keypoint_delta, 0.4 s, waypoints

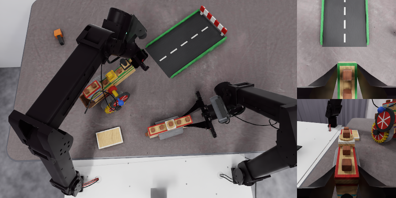R 133 683 128, -92 26 -28, -29 0 96, 31. L -25 594 351, 45 83 32, 59 -1 -80, 31. Camera 765, 0 95 30, 100 0 0

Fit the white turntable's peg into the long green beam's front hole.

R500500500491500530509500471 L505502505476504525512503474
